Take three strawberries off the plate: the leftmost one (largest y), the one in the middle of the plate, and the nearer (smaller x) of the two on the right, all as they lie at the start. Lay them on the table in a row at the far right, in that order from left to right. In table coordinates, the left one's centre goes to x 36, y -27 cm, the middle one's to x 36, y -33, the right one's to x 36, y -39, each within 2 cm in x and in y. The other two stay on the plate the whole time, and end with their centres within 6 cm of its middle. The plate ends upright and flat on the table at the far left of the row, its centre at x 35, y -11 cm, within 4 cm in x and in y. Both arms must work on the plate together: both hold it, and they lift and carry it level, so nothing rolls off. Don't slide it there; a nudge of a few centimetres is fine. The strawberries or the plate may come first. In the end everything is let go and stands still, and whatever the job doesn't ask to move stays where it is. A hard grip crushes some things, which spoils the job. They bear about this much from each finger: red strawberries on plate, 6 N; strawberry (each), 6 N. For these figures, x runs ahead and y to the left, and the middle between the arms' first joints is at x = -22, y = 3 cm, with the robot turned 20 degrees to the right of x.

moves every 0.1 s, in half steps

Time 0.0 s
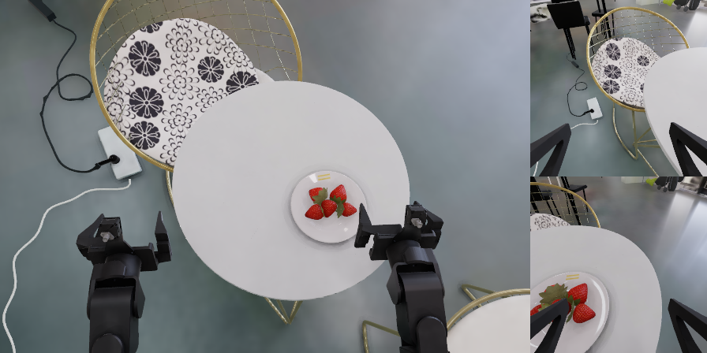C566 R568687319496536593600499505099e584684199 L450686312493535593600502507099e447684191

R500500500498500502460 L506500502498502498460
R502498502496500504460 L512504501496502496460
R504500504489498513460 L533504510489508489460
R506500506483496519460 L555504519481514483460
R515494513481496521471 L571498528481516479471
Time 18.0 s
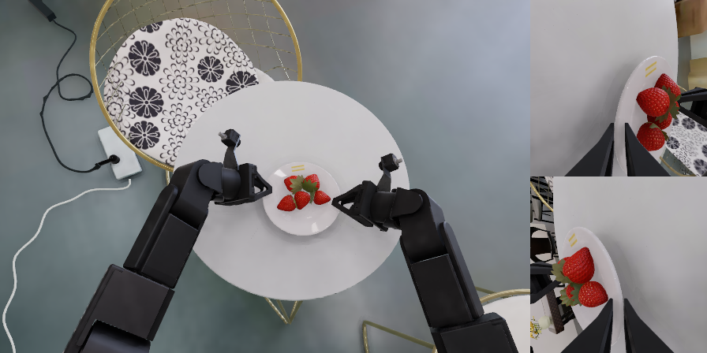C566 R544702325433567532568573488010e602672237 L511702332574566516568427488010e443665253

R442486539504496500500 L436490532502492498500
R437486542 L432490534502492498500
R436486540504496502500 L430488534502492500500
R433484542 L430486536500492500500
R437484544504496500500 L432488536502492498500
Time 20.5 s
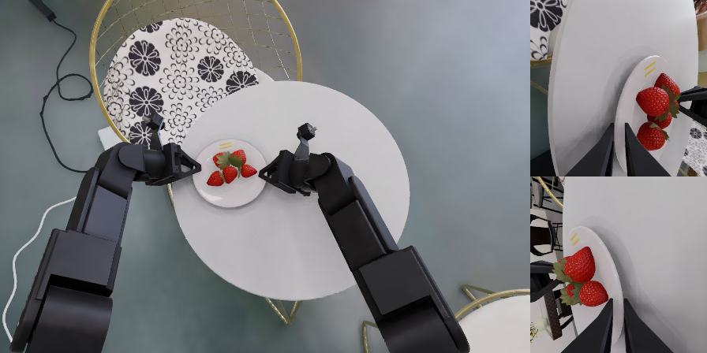C566 R509709343430566526568573496010e576666261 L476709346572565523568427493010e433652262

R506504504 L504502502
R506502502
R504504500 L504498502
R504502502
R504500502
R504500502
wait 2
R500498500500502500514 L504496500500500500514
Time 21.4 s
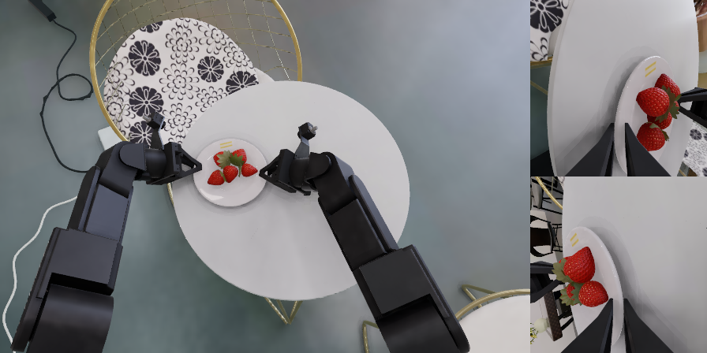C566 R509709343430567527568573495011e576666261 L476709347572565523568427494011e433652263

R498496500500500500512 L508494498500500500513
R498494498500498500509 L502492500502500500509
R504498498 L496496498
R520490497 L480492497
R534484496 L464484500
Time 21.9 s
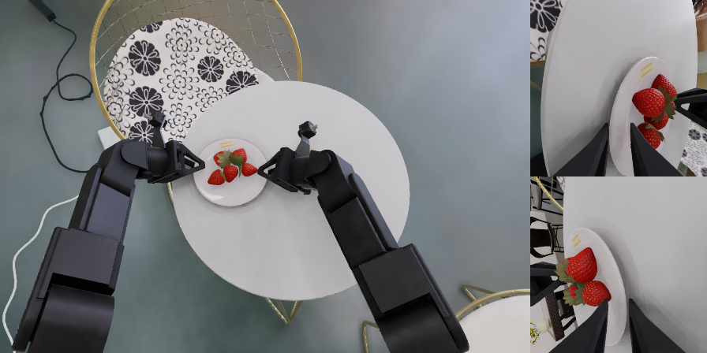C566 R510708343431567526568573493020e576666261 L477708347572566522568427494021e433652262

R538454496506498498500 L462454502504502500500
R532428500510496499500 L455426507508500502500
R508410504520484497500 L463406510522506507500
R496410506528476494500 L480404507531512512500
R496440504531470488516 L486438495533518516519
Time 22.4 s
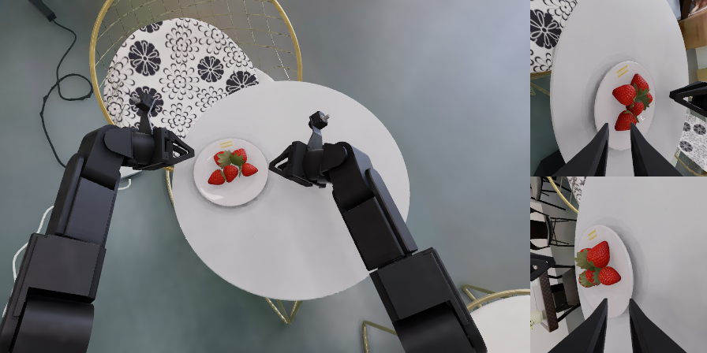C566 R515698342431568525571570505024e583665261 L473694348570567525571432482025e426652258

R498462504533468486516 L483468483535520520519
R498480500529470486509 L478494473531518522510
R498490496527470486500 L476498467529518520500
R498490498527470486500 L478494471531518520500
R502492498527470484500 L478490471533520520500
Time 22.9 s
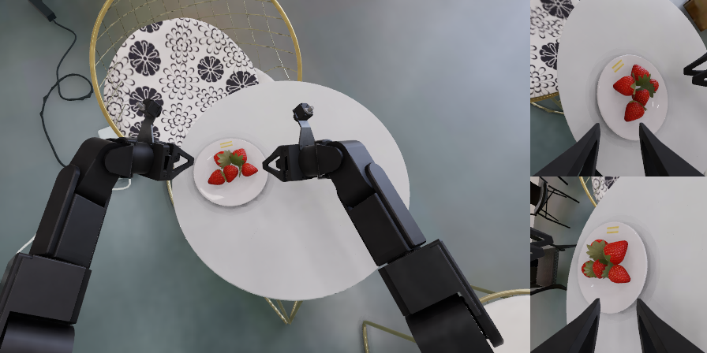C566 R513695342433570524572556540036e587661264 L471692343563570534576454454039e420653252

R502492498527470484500 L480490469531520520500
R502492498525470483500 L478492467531518520500
R502494498525470483500 L482490467531520520500
R500492498527470486500 L482492465529520522500
R502494498527472486500 L484490467529520520500
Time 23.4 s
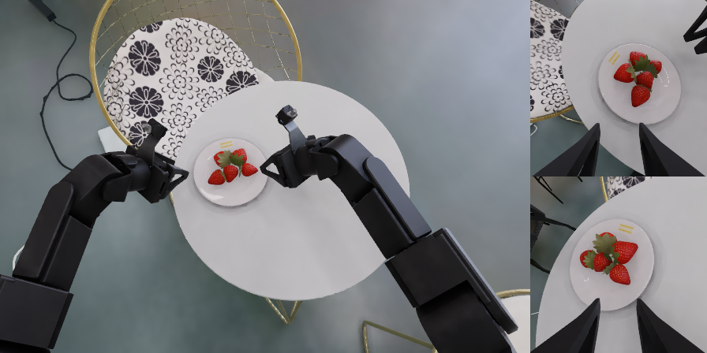C566 R512695341435572524564535568036e590656268 L469692338557570543572483433039e413653246

R502496496525472483500 L484490467529520518500
R502494496525470483500 L484492471523514515500
R500492498527470484500 L487494475515512511500
R500494498525470483500 L491492481510508507500
R496498496523470485500 L491492489504502504500
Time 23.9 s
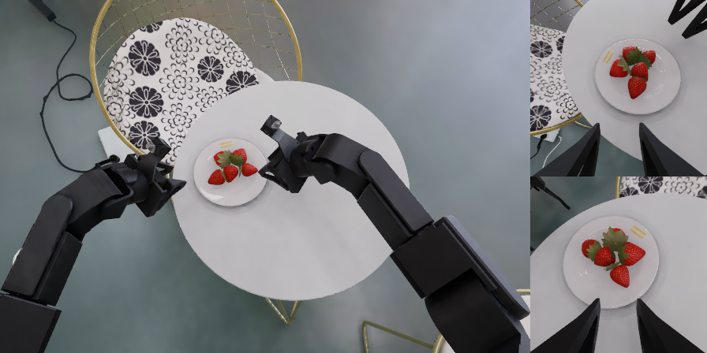C566 R511695341438575524549513586036e591652271 L468692334555568548566499425039e409653242

R492502502517478489500 L489494489
R490506503510488493500 L486494491
R486508503508490494500e484496507 L486496491
R478504497506490496500 L486496493
R470494496502492500500 L488498493
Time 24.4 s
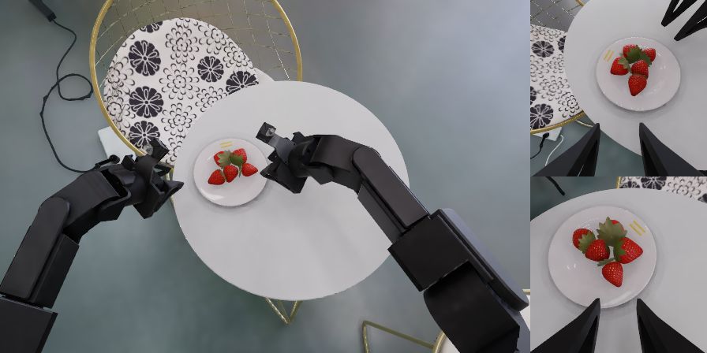C566 R511699342441577525541501591036e590649274 L467691333555568549566500425039e408652241

R468488496502492500500 L498498496
R470492500504494500500
R468496498504494500500
R468498492500492500500
R473492490502492500500
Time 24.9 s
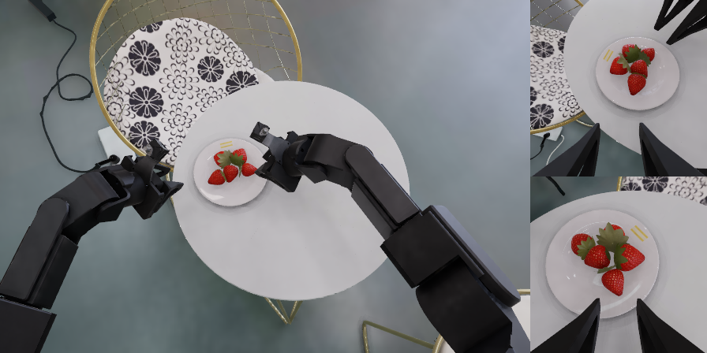C566 R508700344441577525541501591036e587649275 L467691333555568548566500425039e408652240

R478486495502494502500
R478488491502494502500
R480488493502494500500
R480488491502494500500
R480488493502494502500
R484488495
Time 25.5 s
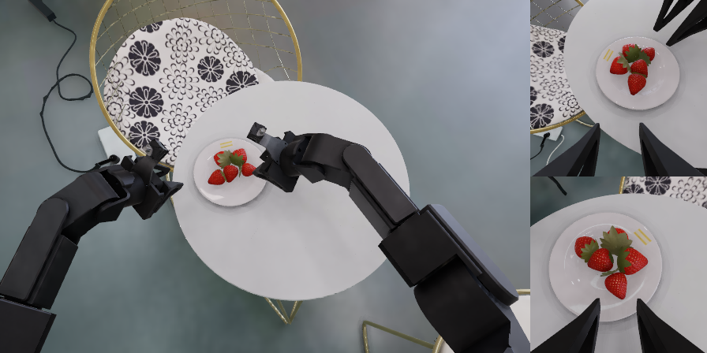C566 R507699343441577525539501592036e587648276 L467691333555568549566500425039e408652240

R492492498
R494494498
hold
hold
hold
R494506502
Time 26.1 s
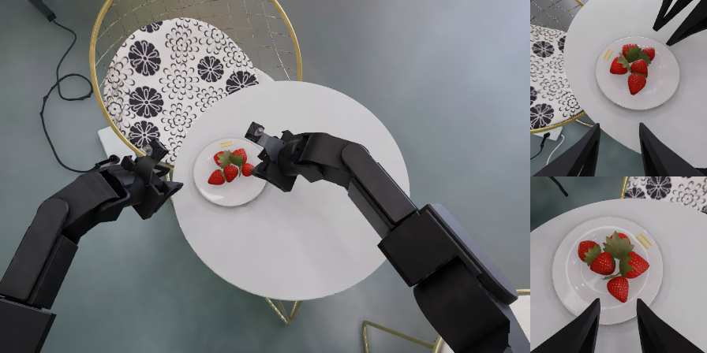C566 R506698343440576525538500592036e586648276 L467691333555568549566500425039e408652240

R490510501
R484522505
R487536509
R491542510
R497540510
